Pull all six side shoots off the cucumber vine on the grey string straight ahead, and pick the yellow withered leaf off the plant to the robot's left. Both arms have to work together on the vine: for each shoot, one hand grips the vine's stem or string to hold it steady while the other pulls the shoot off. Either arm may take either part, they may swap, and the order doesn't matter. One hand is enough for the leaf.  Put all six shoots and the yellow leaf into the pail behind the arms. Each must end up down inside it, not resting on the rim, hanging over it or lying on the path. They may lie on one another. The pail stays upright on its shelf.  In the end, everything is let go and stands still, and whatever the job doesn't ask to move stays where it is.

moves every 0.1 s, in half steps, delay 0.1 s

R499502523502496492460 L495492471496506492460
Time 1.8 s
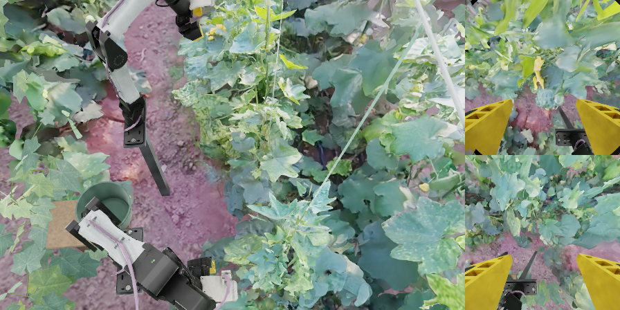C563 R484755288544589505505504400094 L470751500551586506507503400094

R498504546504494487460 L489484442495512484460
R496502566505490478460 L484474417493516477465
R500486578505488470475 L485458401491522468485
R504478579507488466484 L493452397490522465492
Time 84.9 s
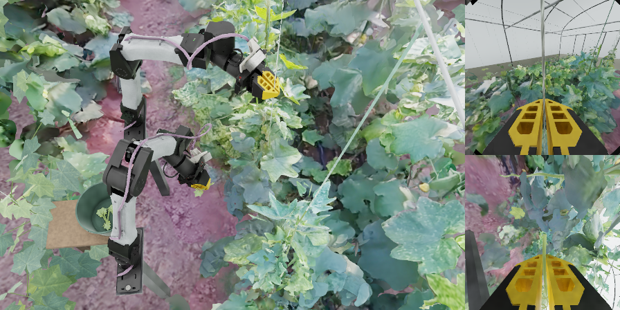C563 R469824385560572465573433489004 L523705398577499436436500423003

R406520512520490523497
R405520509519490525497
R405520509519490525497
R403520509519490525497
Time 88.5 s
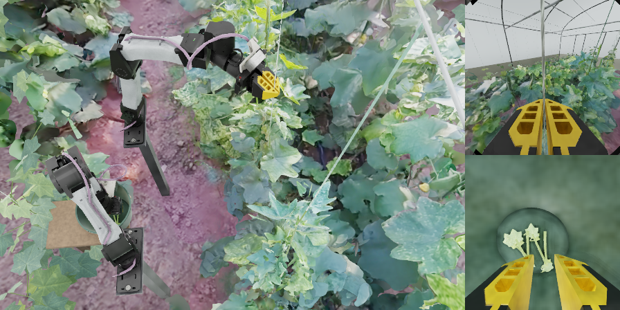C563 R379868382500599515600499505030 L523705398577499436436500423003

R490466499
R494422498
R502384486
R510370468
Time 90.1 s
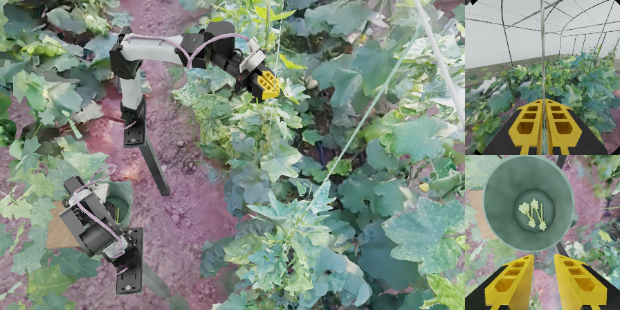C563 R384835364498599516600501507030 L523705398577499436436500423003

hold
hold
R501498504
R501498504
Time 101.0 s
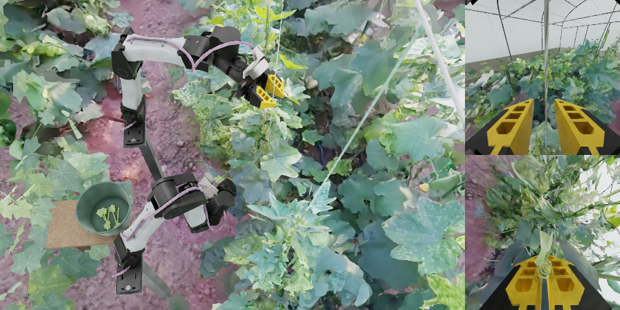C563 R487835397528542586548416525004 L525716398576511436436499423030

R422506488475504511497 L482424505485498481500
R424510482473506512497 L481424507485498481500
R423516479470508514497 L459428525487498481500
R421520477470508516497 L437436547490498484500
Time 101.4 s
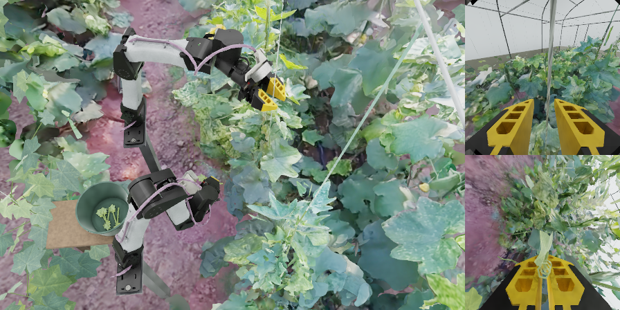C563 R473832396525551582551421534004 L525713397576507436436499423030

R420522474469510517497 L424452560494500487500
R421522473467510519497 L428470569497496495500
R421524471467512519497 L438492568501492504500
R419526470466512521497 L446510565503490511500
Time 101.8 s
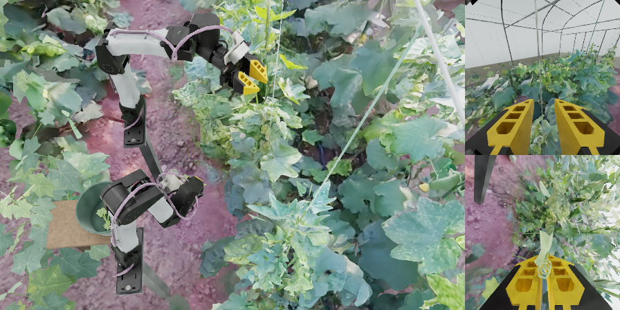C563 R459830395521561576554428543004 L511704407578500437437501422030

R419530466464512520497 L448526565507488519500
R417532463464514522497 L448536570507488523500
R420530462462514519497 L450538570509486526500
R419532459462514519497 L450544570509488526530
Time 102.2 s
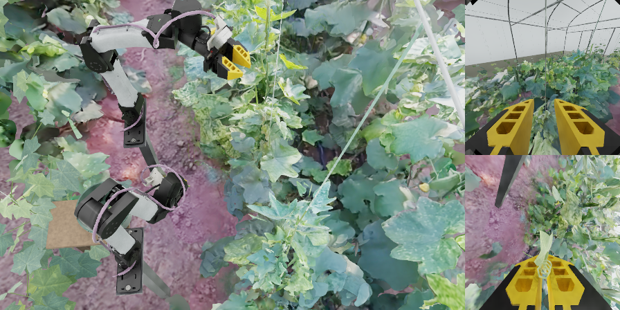C563 R444830394515571569558437552004 L501703418582506443443499418030

R419532457460516519497 L450548570510488526530
R420532454460516519497 L450552570510488526516
R422530454461518517497 L452552571510488526500
R425526457462518515497 L452554571510490526500
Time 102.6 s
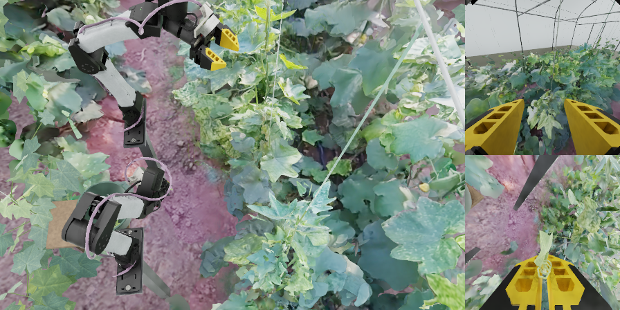C563 R428832390507581558562450561004 L493705429585514450450497414060

R430520463464518514497 L454554571509490526500
R432514470465518512497 L457556570509490526500
R433510474467518511497 L457554568509492526500
R432510476470516509497 L457554568509494524500
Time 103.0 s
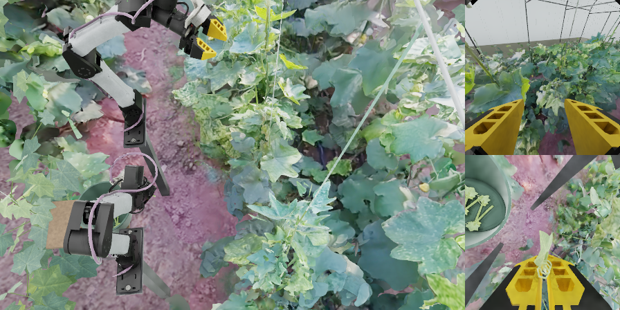C563 R413834387501589545565465568004 L486710442587525458458496409060

R431514474468516509497 L459552569507494523500
R431518472466516508497 L460548567508494521500
R431518474467516506497 L459544563507496519500
R430516478468516507497 L463544562507496519500
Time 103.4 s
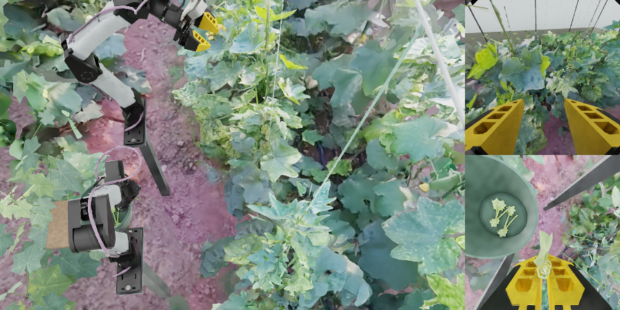C563 R399835384495594533567479572004 L481717456588535467467495406060

R428516477468516507497 L469550564507498519500
R427516479470514507497 L473552565506498521500
R427526479472512508497 L477556566506498521500
R427536479472512508497 L479556567504496520500
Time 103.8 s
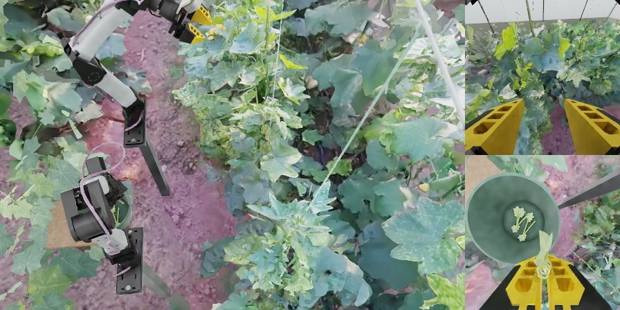C563 R386836382490597521569491572004 L477723469586544475474496404060

R429544479475510507497 L477554564505496518500
R444560486482510505497 L479552565505496518500
R458574495491508503497 L481552567505496518500
R468582502497508501497 L483552566505496518500
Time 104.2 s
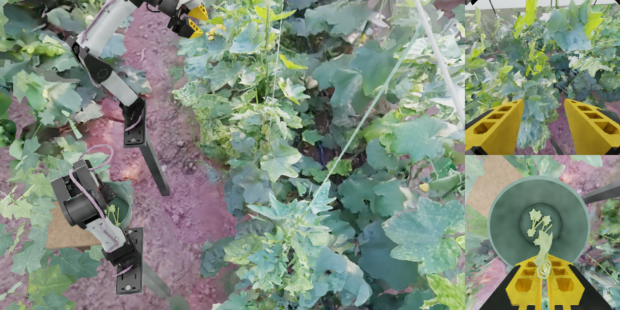C563 R377845378488599510570501571004 L474731480583553482480497402060

R479588508502506501497 L483552568505494518500
R487590508504506501497 L481554572505492518500
R496594507504506499497 L482554576507492519500
R498578508 L481556578505492518500
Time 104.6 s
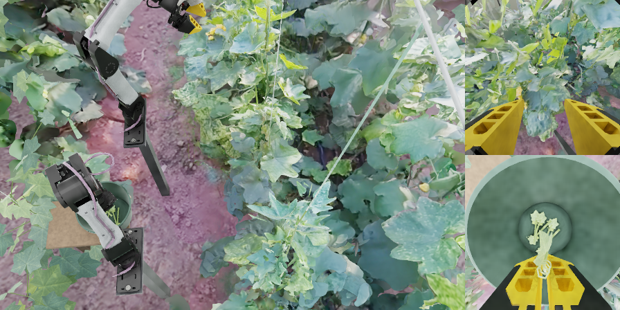C563 R375859378488599509571502570004 L472738492580559487485498401060

R495562509 L481558578505492518500
R496550511 L481556578505492516500
R498536508503500499527 L485540552504494514500
R501524504501500496527 L491526529501498509500
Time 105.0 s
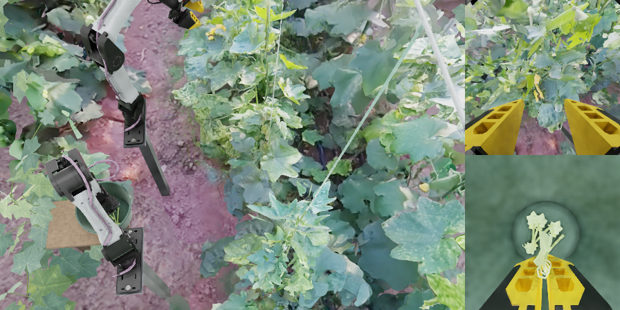C563 R375866378487599510572502569010 L470745503576565493490500400060

R501514504501500496519 L494516511
R501512503 L496512507
R504514499 L496512507
R505514497 L496512507
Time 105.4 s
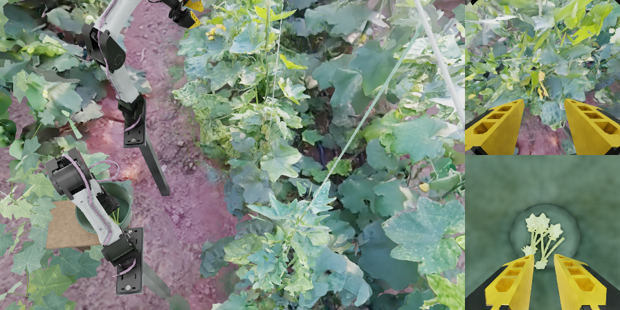C563 R374867379486598512572502570029 L470746504575565493490502401060

R508482496 L496512507
R508448496 L496510505
R507432498 L496508501
R507414498 L497504497
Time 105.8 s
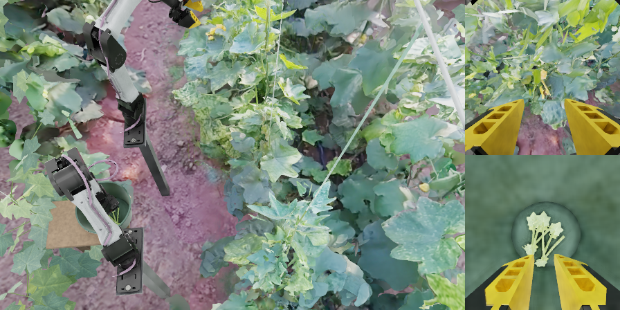C563 R373862380486598512572501570029 L469747505575566493490501400060

R514422483 L499500497
R521430473492502493500
R521454473492502493500
R522464471492502493500
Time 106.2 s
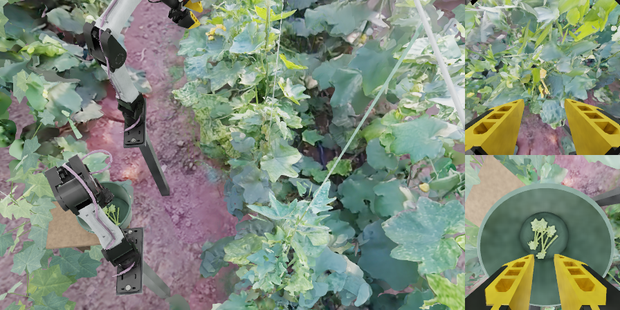C563 R373850380485598514572501570029 L469747505574567493490500400060

R521468473492502493500
R519464479495502494500
R516466482497502495500
R514472483497502495500
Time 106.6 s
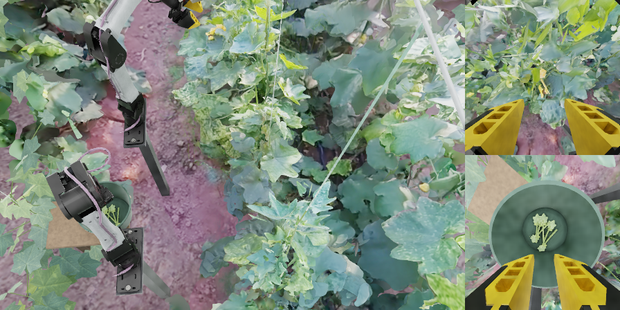C563 R374845378486598512572501570029 L469747505574567492490500400060

R514476483495502494500
R512478487
R511476491
R508472494
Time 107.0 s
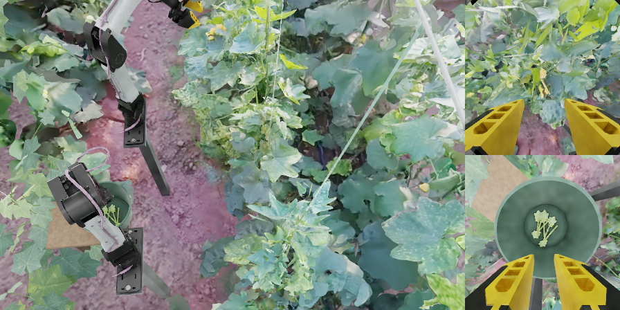C563 R375843376488599510572502570029 L469747505574567493490500400060

R506476500
R504480501
R503486503
R503488505
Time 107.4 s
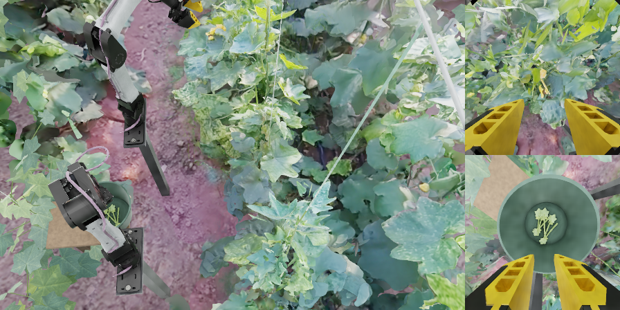C563 R376841375488599509572502570029 L469747505574567493490500400060

R500486506
R500486506
R500488506
R501494504
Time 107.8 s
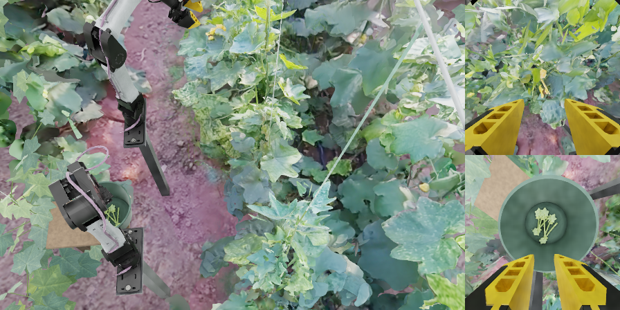C563 R376840376488599510572502569029 L469747505574567493490500400060

hold
hold
hold
hold
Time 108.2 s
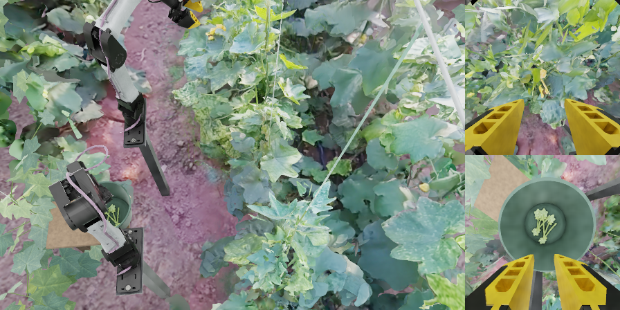C563 R376840376489599510572501569029 L469747505574567493490500400060

R489488475500490500500 L511516497
R478474451501482498500 L525530495
R475470440499478497500 L528540496
R479472426495478496500 L533540494
R491480415490478491500 L535534496
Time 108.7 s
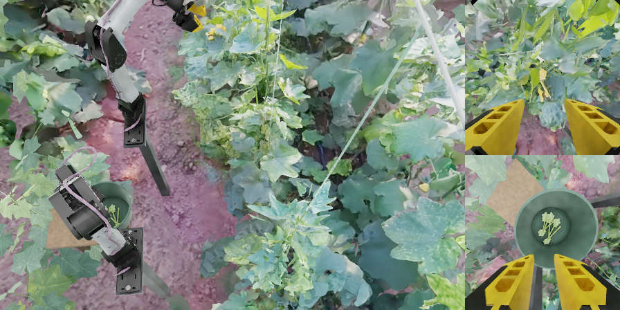C563 R369834370485598512563500577029 L473753504573567490489498401060

R495486418490480491500 L533528496505496497500
R497482417491480489500 L535528496505496497500
R496480419491480489500 L539528498505496497500
R497482425493482489500 L536526499505496497500
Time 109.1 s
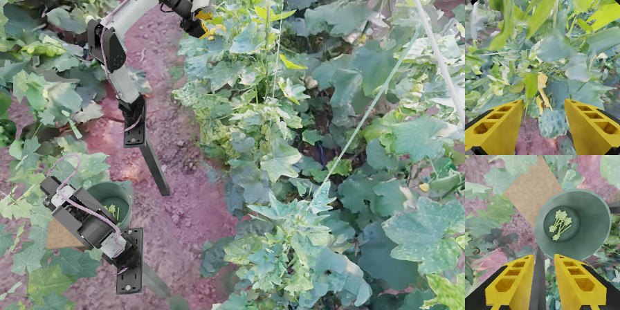C563 R365829358486599508551500586029 L478759503573568491489498401060

R491476428495482490500 L530522499503496497500
R485470430497482491500 L525518502503496497500
R484470438496482492500 L521516500
R484468438496482492500 L515512500503496499495
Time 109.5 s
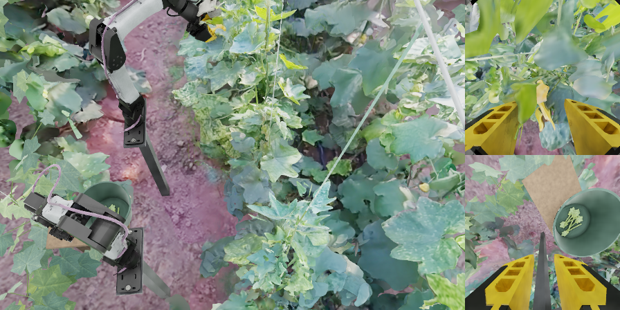C563 R361824346488599504538500592029 L482762503574567492489500401060

R485470436496482492500 L508510501503498499495
R484472438496482492500 L504510501500498500490
R484470438498482493500 L501510498500498500490
R483468436498482493500 L501510498499498502490
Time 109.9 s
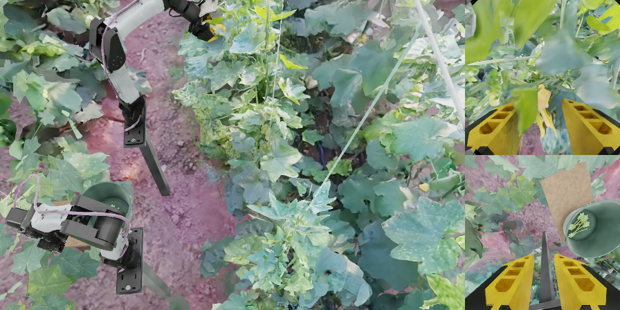C563 R357819336489599502527501596029 L483762503574566493490501401048

R485472441498482493500 L501510496499498502490
R494486465499492491500 L501506496500498500490
R506500487499500491500 L501502496500500500490
R513510498499502489500 L499498497501500498490
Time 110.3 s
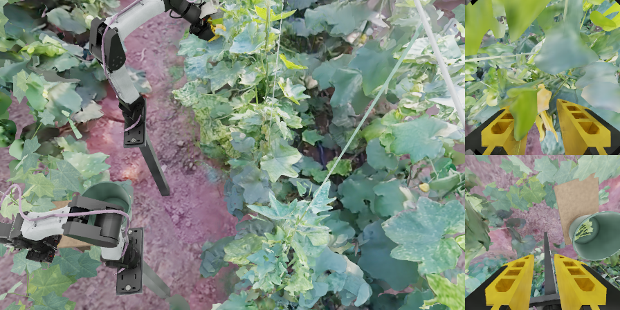C563 R353814329488599501518501598029 L484764503574567493490500400035

R511510499501502492500 L498492499503500499490
R506508500500500494500 L490488499503500499490
R504508499 L481484500501500498490
R504508501 L465472499501502498490
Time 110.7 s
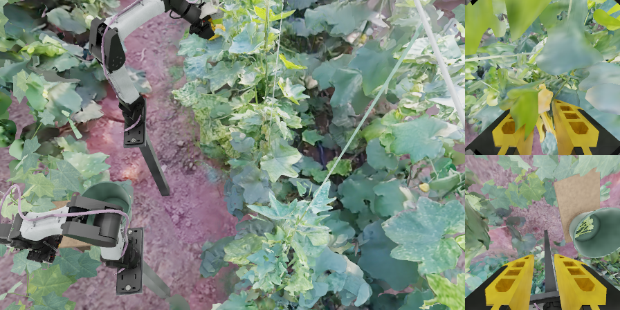C563 R354815328491600501520501598029 L483764503573568494492500400023

R502504501 L448460498499504497495
L442450498499504496495
L444442497498504493495
L456450488500508494505
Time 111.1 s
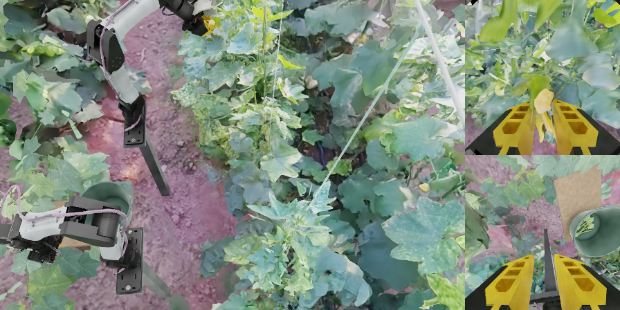C563 R355815328492600501520501598029 L475759506573568496494501400022

L471470485497510497500
L477480486496508499500
L478480489496508499500
L479478493497506497500
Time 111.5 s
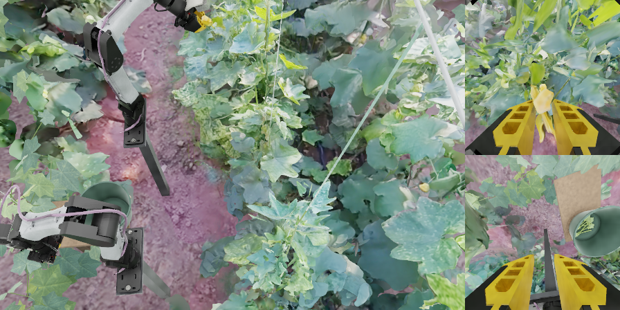C563 R355815328492600501520501598029 L472756505573568495492501400022

L481476494497506495500
L483480495497506497500
L483480495497506497500
L483480495497504495500
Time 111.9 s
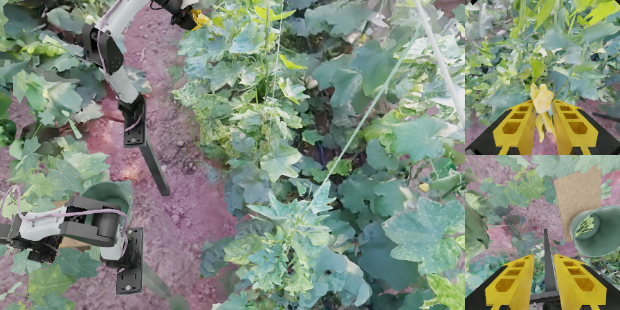C563 R355815328492600501520501598029 L468754505573568495492501400022

L489486494497504497500
L494490494497504497500
L496488492497506497500
L497488495497504495500
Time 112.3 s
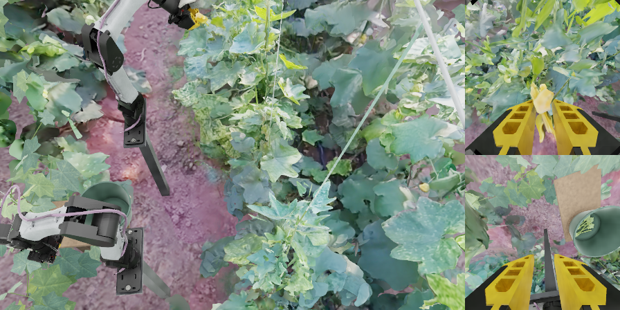C563 R355815328492600501520501598029 L467753505573568495492501400022

L499488496497504495500
L499490497497504495500
L499490497
L501494498
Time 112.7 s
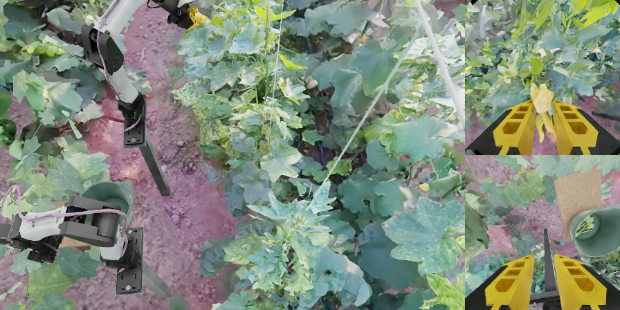C563 R355815328492600501519501598029 L467752505574567494491501400022

hold
L502504501
L501504503
L501504503
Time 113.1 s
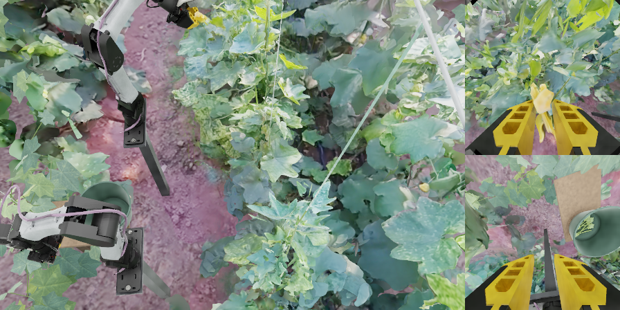C563 R355815328492600501519501598029 L467752504574566492490500401022

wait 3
L503502499
L506504494499502502500
L515508486499506502500
L524516476499510504500
L536524465498514506500
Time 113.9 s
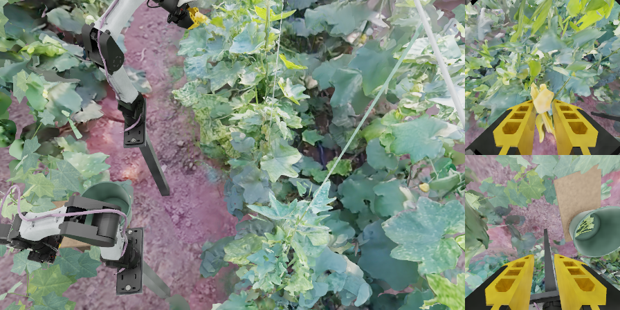C563 R355815328492600501519501598029 L468752503574566491487500401022

L544532455497518510500
L549544446496520513500
L551552439495520515500
L552558428497522516500
